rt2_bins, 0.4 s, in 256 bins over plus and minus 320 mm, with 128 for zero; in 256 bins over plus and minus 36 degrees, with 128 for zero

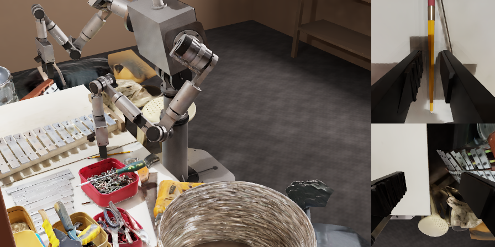R 345 -452 113, 1 0 -100, 0 -100 0, 72. L 338 194 10, 0 0 -100, -28 -96 0, 22. Camera 860 1678 1080, -45 -73 -52, -85 53 0

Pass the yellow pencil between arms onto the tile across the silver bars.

0 128 128 128 128 128 128 0 128 128 127 128 128 128 176
